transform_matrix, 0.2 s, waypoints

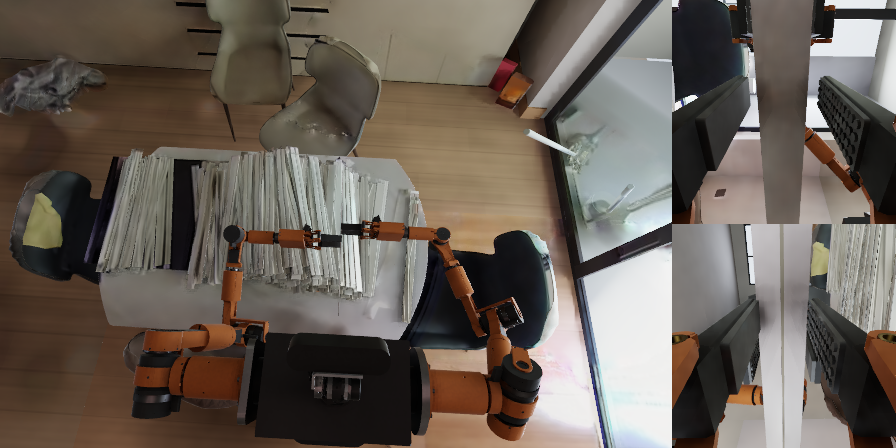R 470 -11 301, 0 100 0, -1 0 -100, 31. L 425 9 302, 0 -100 0, 0 0 100, 46. Camera 14 14 1463, 38 0 -93, 5 -100 2
right matrix: 1.000 -0.006 0.004 0.470 -0.004 -0.002 1.000 -0.011 -0.006 -1.000 -0.002 0.301; gripper: 0.031
left matrix: 1.000 0.002 0.001 0.425 0.001 0.001 -1.000 0.009 -0.002 1.000 0.001 0.302; gripper: 0.046

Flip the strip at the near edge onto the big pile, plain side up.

right matrix: 1.000 -0.006 0.000 0.470 0.000 -0.001 1.000 -0.011 -0.006 -1.000 -0.001 0.301; gripper: 0.025
left matrix: 1.000 0.003 0.006 0.426 0.006 -0.004 -1.000 0.009 -0.003 1.000 -0.004 0.302; gripper: 0.026
